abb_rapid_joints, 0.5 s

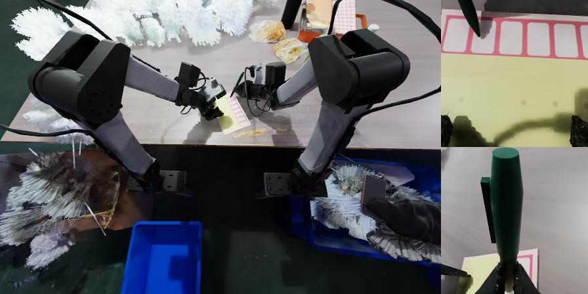R joints 14 113 42 40 -37 27, 400 -45 40, 51 74 -43, 38 -65 -66, 9. L joints -21 103 44 3 27 34, 325 38 15, 29 -61 -74, -90 -43 0, 84. Camera -78 -3 555, 37 4 -93, 3 -100 -3
T_ROB_R: MoveAbsJ [14.4,113.3,42.1,39.8,-37.2,27.0], vmax, fine, tool0;
T_ROB_R: g_MoveTo 8.7;
T_ROB_L: MoveAbsJ [-20.8,103.0,43.9,3.0,27.0,34.4], vmax, fine, tool0;
T_ROB_L: g_MoveTo 83.9;

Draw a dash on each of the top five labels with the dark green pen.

T_ROB_R: MoveAbsJ [15.7,111.3,40.1,42.7,-35.6,27.0], vmax, fine, tool0;
T_ROB_R: g_MoveTo 0.0;
T_ROB_L: MoveAbsJ [-20.8,104.6,42.0,1.9,26.6,34.1], vmax, fine, tool0;
